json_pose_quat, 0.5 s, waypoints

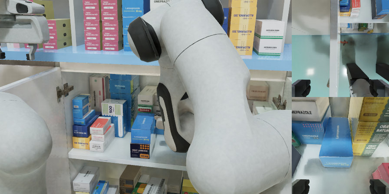R 630 -56 93, 65 1 -76, 2 -100 0, 78. L 266 386 436, -1 0 -100, 0 -100 0, 78. Camera -450 -141 563, 93 20 -29, 21 -98 0
{"right": {"position": [0.630, -0.056, 0.093], "rotation": [0.003, -0.938, -0.011, -0.346], "gripper": 0.078}, "left": {"position": [0.266, 0.386, 0.436], "rotation": [0.001, -1.000, -0.001, 0.004], "gripper": 0.078}}

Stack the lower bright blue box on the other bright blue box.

{"right": {"position": [0.673, -0.047, 0.076], "rotation": [0.002, -0.938, -0.005, -0.347]}}
